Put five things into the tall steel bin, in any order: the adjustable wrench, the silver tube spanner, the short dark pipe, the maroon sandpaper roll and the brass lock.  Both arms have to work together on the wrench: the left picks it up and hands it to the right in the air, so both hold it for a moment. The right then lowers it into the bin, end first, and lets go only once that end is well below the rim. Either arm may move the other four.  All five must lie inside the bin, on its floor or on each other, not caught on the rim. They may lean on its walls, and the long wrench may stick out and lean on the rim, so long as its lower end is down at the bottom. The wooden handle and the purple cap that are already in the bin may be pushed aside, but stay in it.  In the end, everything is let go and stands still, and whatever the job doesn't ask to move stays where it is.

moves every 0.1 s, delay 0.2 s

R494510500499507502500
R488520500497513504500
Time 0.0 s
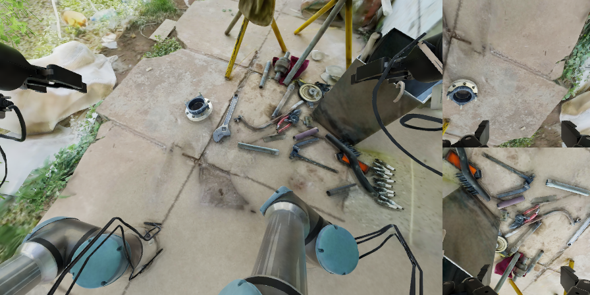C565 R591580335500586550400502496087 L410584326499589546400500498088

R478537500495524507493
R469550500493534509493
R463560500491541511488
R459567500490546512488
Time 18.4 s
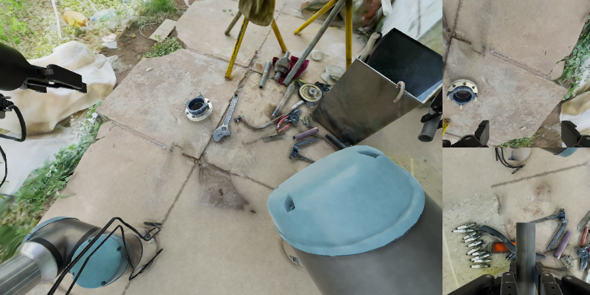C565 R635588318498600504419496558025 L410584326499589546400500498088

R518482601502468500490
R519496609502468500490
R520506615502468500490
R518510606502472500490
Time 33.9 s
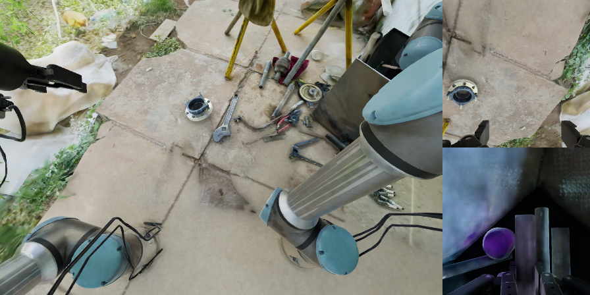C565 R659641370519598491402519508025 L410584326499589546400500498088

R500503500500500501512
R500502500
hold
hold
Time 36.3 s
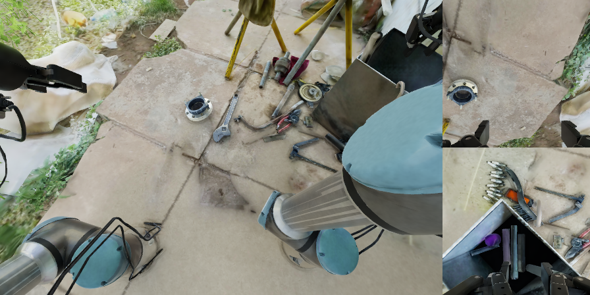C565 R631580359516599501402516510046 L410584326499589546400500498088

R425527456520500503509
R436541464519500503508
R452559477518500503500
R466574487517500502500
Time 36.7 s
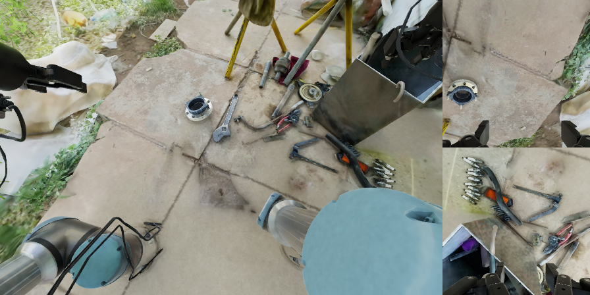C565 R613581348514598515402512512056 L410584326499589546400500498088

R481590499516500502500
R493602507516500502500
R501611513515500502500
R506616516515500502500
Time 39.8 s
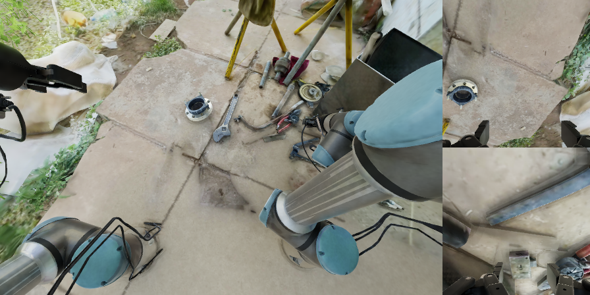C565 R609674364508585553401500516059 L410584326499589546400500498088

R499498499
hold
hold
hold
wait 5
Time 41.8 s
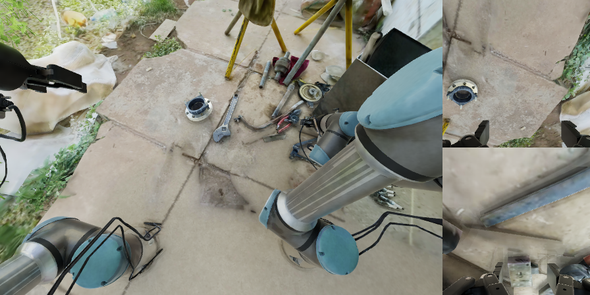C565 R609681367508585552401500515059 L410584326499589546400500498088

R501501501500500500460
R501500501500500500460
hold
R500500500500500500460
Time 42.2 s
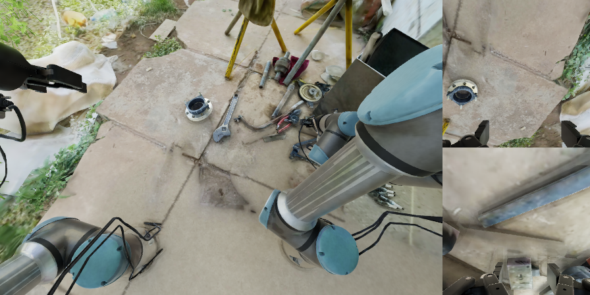C565 R609681368508585552401500515047 L410584326499589546400500498088

R500500500500500500463
R500500500500500500463
R500500500500500500515
R500500500500500500515
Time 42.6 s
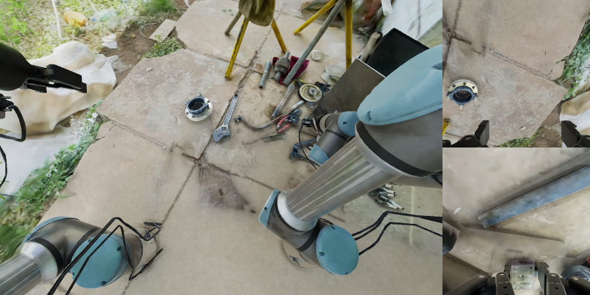C565 R609681368508585553401500515037 L410584326499589546400500498088

R500500500500500500515
R500500500500500500515
R500500500500500500514
hold
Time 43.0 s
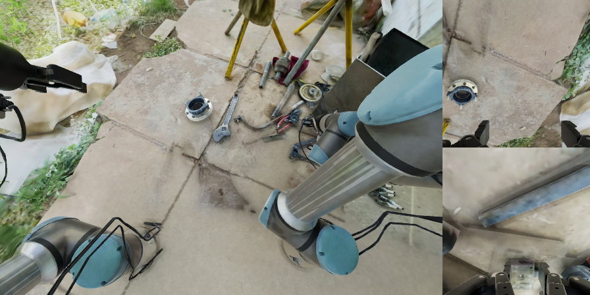C565 R609681368508585553401500515052 L410584326499589546400500498088

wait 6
R500500504
R500501508
R500501511
R500501512
R500501509
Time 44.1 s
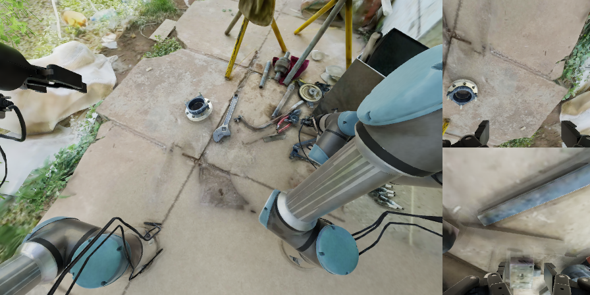C565 R609681369508585553401500515052 L410584326499589546400500498088

R500501506
R500501504499500500460
R500501502499500500460
R500501501500500500460
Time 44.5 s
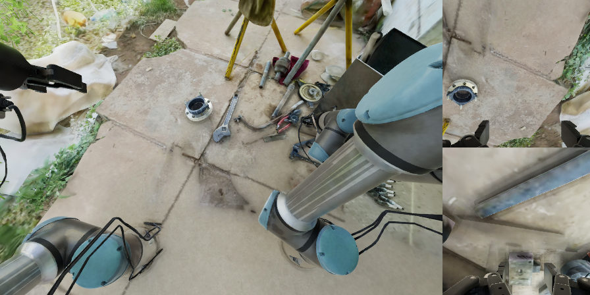C565 R609681370508585553401500515052 L410584326499589546400500498088

hold
R500501500500500500460
R500501500500500500460
R500501500500500500460
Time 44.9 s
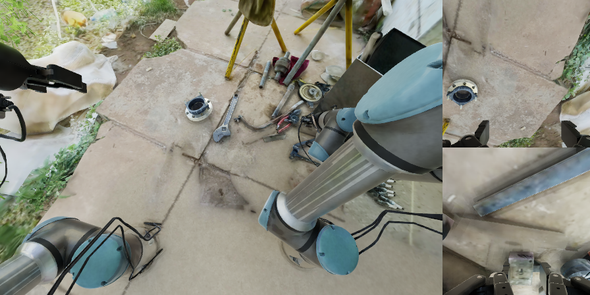C565 R609681371508585552401500515041 L410584326499589546400500498088

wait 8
R497486497
R494471494
R492447483
R491427473499501500490
R492408468497503500490
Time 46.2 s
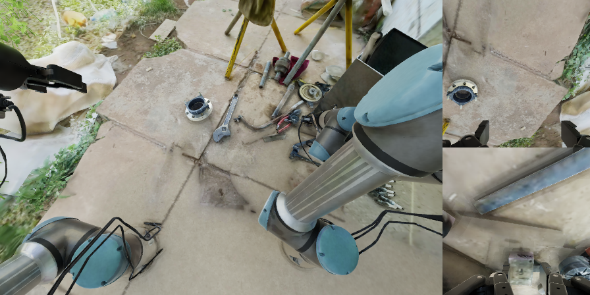C565 R609677370508585552401500515041 L410584326499589546400500498088

R493396466494505500490
R494387467493507500490
R496381468492509500490
R495378468491510500490
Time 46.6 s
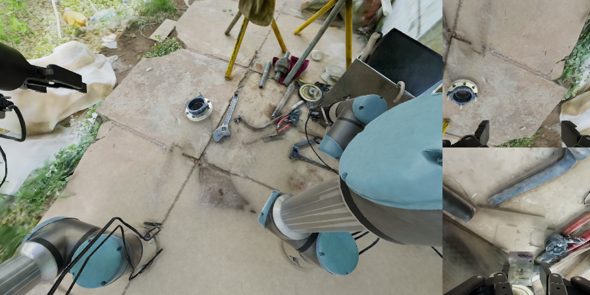C565 R607655363509586549402500517041 L410584326499589546400500498088

R495377467491510500490
R495377467491510501490
R495376467491510501490
R498380470491510501490
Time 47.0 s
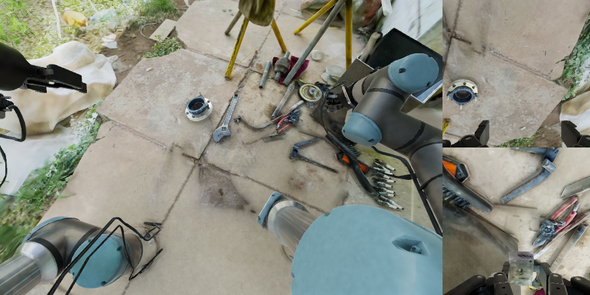C565 R607626357513590542403502525041 L410584326499589546400500498088

R501384472490510500490
R512397481490510500490
R521410489490510500490
R537429502490510500490
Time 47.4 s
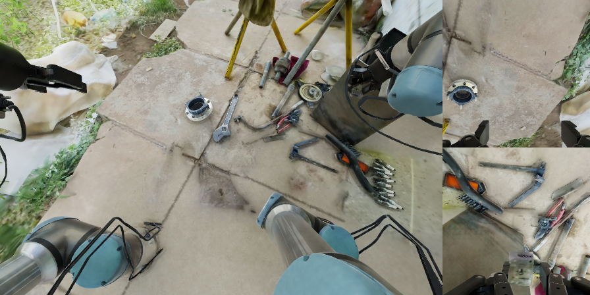C565 R607598350515593533406504533041 L410584326499589546400500498088

R550446512490510501490
R567467526490511501490
R580483537490511501490
R591498546491511500490
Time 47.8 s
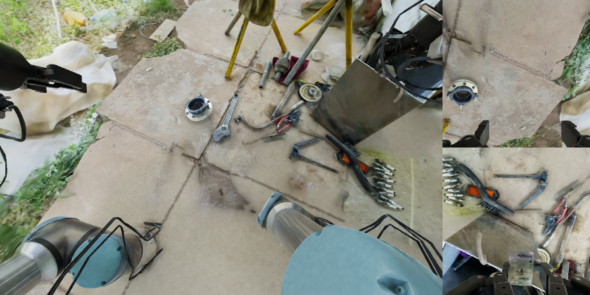C565 R616581351518595524409507540041 L410584326499589546400500498088

R599507552491510500490
R592512549492509500490
R583513545492508500490
R559510531495506500490
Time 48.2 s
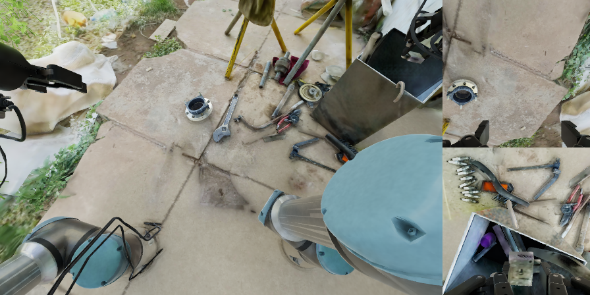C565 R637580363519597515413510548041 L410584326499589546400500498088

R538507520496504500490
R521504511
R511502505
R506501502
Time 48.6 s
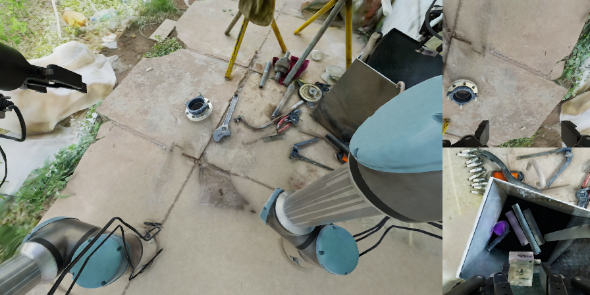C565 R650583370520597510415512551041 L410584326499589546400500498088

R503501500
R502501500
hold
hold
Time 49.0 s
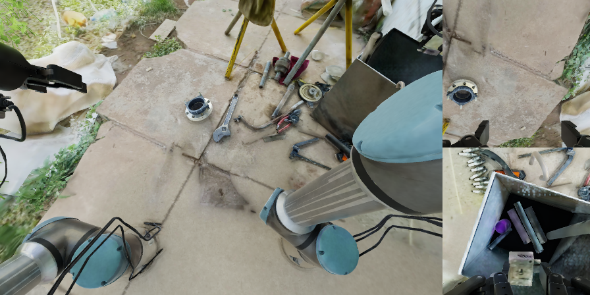C565 R652583371520598509415513551041 L410584326499589546400500498088

hold
R502515502 L511508505498501500500
R504531505 L523516510497502501500
R506557510 L544531519494504501493
R508578514 L561543527492506502493
R508593517 L574552533490507502487
R508602518 L583558536489508502487
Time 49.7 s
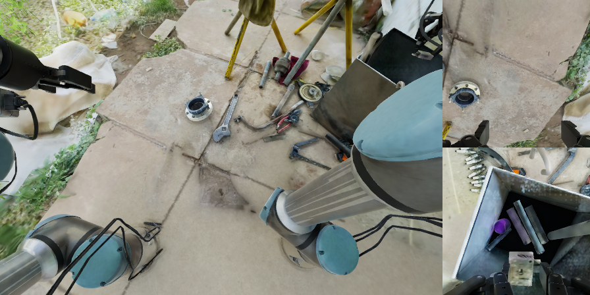C565 R653592373520598509415513552041 L416589329500590543400500500088

R508605518 L587561538489508502488
R508605518 L589563538488508502489
R506589515 L590564538488508502489
R505574512 L591565538488508502490
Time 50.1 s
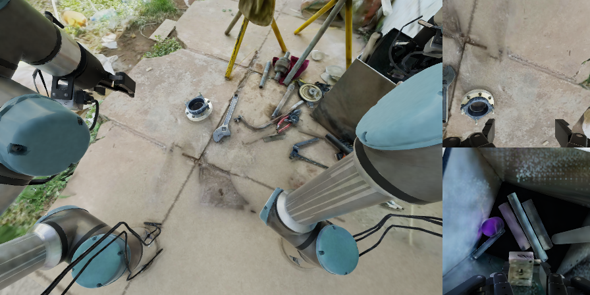C565 R655613377520598509415513552041 L433600338501593536400499506075

R503557509 L592564539488508502489
R502545507 L592564539488508502489
R501532505 L592564539488508502488
R501522504 L591564539488508502490
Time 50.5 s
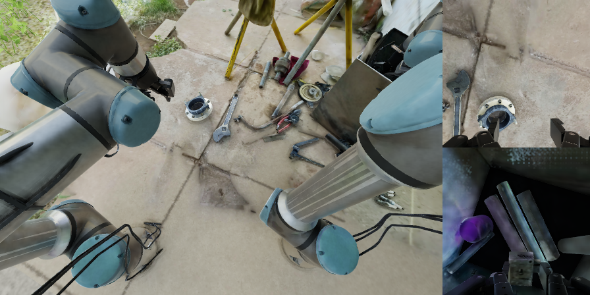C565 R657631380520598509415513552041 L454616347502597526401498513065

R500515502500500501515 L591564539488508502488
R500510501500500501515 L591564539488508502490
R499505501500500500515 L591564539488508502489
R499502500500500500515 L591564539488509502490
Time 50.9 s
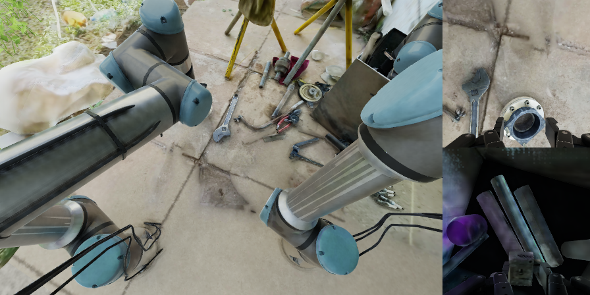C565 R657638381520598509415513552041 L479633359502599515402498521054

R499500500500500500514 L584566536489508502490
R499498499 L577568533490507502491
R497483496 L559572525493506501495
R496468493 L543575518495504501495
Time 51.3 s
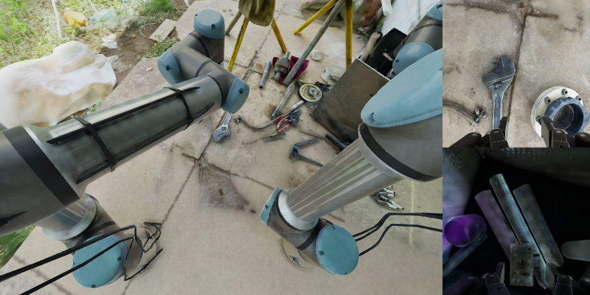C565 R657638381520598509415513552056 L497646367501600506404499527044

R494442489 L527572511497503500500
R492421486 L515569506
R491406483 L508551503
R490397481 L503535500
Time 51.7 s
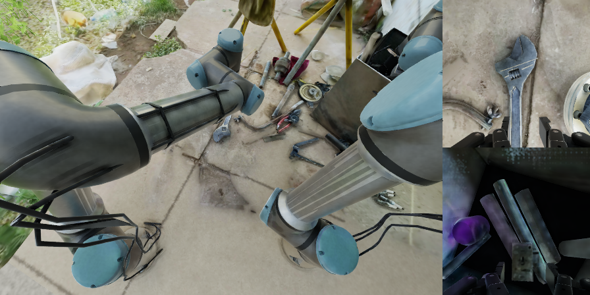C565 R656630380520598508415513552056 L509665373500600501405500530039

R489393479 L502520499
R488391479 L501511499
R489401480 L501506499
R490412482 L500503499
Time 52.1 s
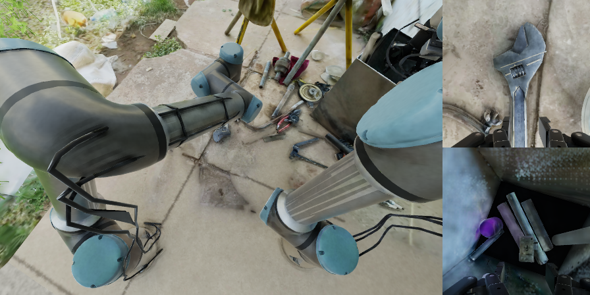C565 R655609376520598508415513552056 L510672373501600501405500531039

R492437487 L500502499
R495459491
R496477495
R498488497
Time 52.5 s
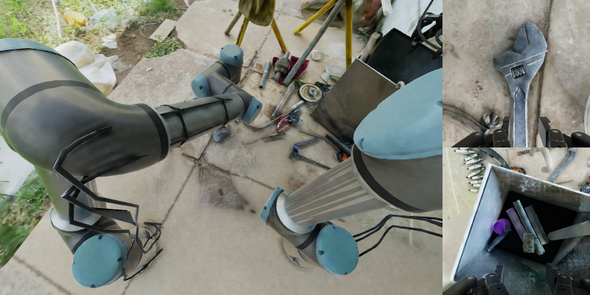C565 R652586372520598508415513552056 L510674373500600500405500531039

R498493499
R499496499
R499497499
R499498500
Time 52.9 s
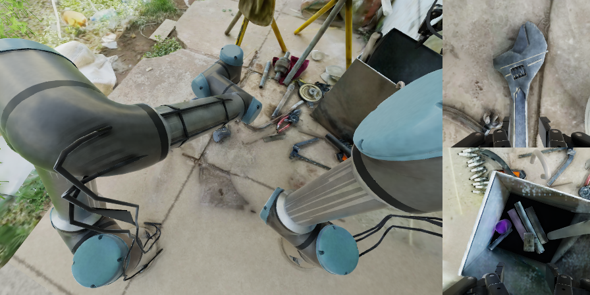C565 R652584371520598508415513552056 L510674373500600500405500531039

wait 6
L500508501
L500516500
L500524500
L499531500
L499527500
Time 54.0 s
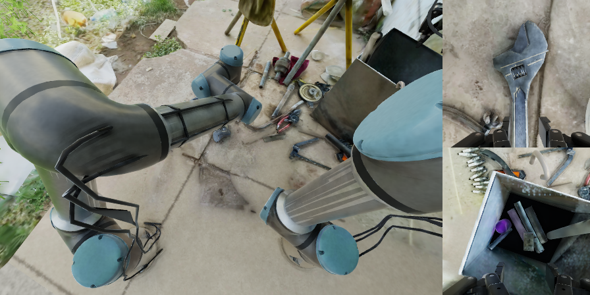C565 R652583371520598509415513552056 L510675373501600500405500531039

L499522500
L499515500
L499510500
L499506500500499501461
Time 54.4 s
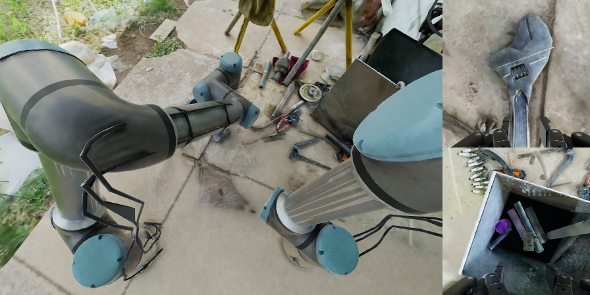C565 R652583371520598509415513552056 L510681373501600501405500531039

L499503500500499501461
L499501500500499501461
hold
L499500500500500500474
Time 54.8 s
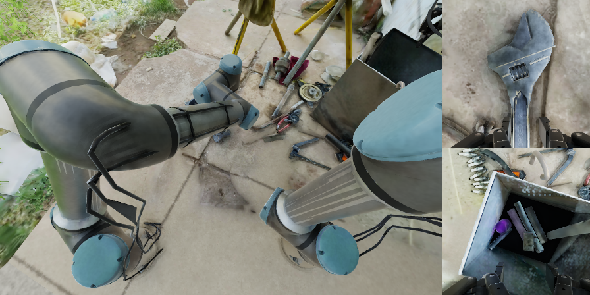C565 R652583371520598509415513552056 L510682373500600500405500531033

L499500500500500500475
L500500500500500500475
R497485497 L500487500500500500475
R494469494 L500473500
R487449491501498500500 L501454499
R481435489502497500500 L504437501502501498490
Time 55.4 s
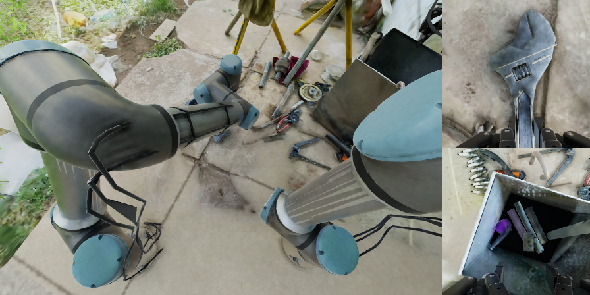C565 R652582371520598509415513552056 L510682373500600500405500531025

R467431488506492500500 L513424500507504493490
R455433487510488500500 L522415499513508487490
R440440487515483501500 L535408497520512480490
R430446487518478501500 L544404496525516475490
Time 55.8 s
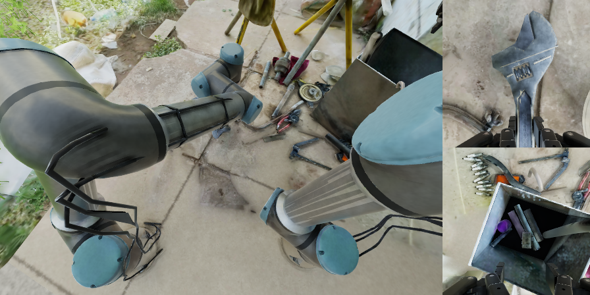C565 R648569369519598511414512549056 L511670373502600502405501532025

R422451488520475501496 L550401495529518471490
R418455488522473501500 L553399494531519469490
R416456488522472501494 L555398493532520468490
R414457488523472501490 L555397493533520467490
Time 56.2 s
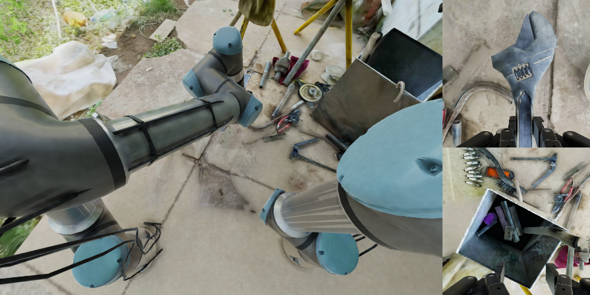C565 R630554365514595529406504533056 L522645373524594522412512546025

R414457488523472501495 L556396492533520467490
R414457488523472501500 L556396492533520467490
R414457487523472501500 L555395491533520467490
R414457487523472501500 L555395491534520467490
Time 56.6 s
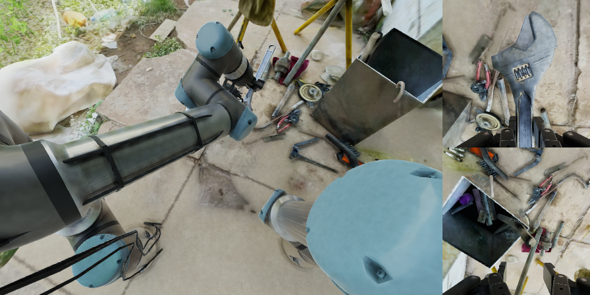C565 R612545362505588547401498513048 L534625372549579538424518562025

R414456487523472501500 L554395490534520467490
R414456487523472501500 L554395490534520467490
R420459487521474501500 L554397490533520468490
R426463488520476501500 L554397490533520468490
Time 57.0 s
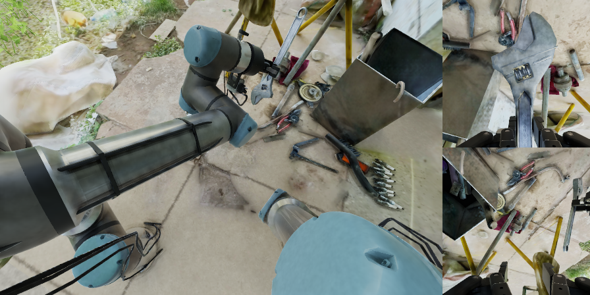C565 R591535359491578562401497489048 L548600370574550545440517578025

R446473491515482501500 L547409490529518471490
R464482494510488500500 L541421491526515475490
R480490496506494500500 L528444493518511482490
R490495498503497500500 L517464496512507488490
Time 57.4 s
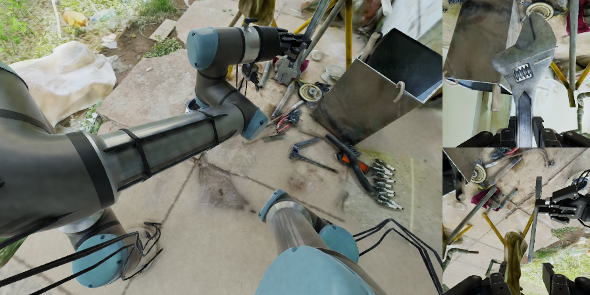C565 R573526356475566571405499468048 L562574369591513540459506591025

R495497499 L509479498507504493490
R498498499 L504489499504502496490
L501493500
L500496500
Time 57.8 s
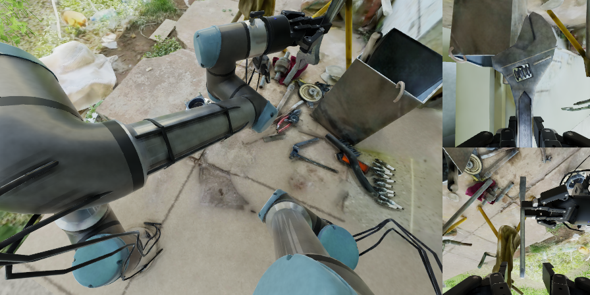C565 R570524355474564572406500466048 L567567368594501535465500594025

L499497500
L499497501
L499497501
R497507508 L499497501
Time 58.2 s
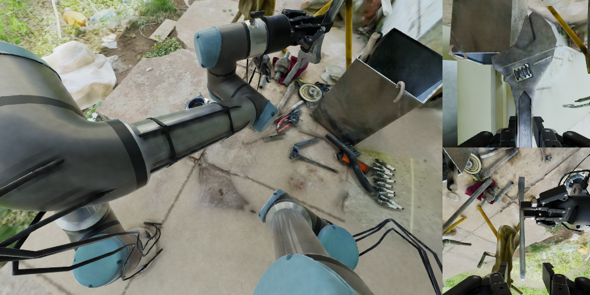C565 R570524355473564572406500466048 L567566368594500535465500594025

R494515516 L500497501
R491524525 L500497500
R490532532 L500498500
R490532532
R490530530
